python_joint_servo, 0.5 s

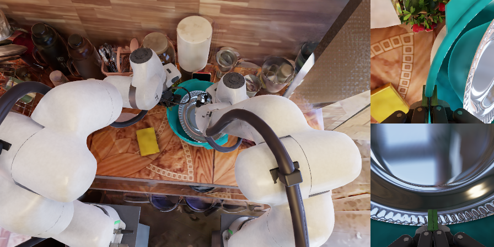R joints 29 9 -13 -146 4 154 -73, 442 -157 68, 0 -1 -100, 100 -4 0, 0. L joints -19 4 -4 -138 -18 145 -3, 459 58 139, -1 -19 -98, -6 -98 19, 6. Camera -15 -36 1150, 37 2 -93, 8 -100 1
right.servo_j([0.502, 0.157, -0.222, -2.544, 0.068, 2.692, -1.271])
right.gripper.move(0.000)
left.servo_j([-0.329, 0.076, -0.074, -2.413, -0.311, 2.538, -0.049])
left.gripper.move(0.006)

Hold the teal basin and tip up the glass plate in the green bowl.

right.servo_j([0.510, 0.173, -0.224, -2.551, 0.047, 2.712, -1.259])
left.servo_j([-0.320, 0.038, -0.071, -2.407, -0.313, 2.494, -0.043])
left.gripper.move(0.021)
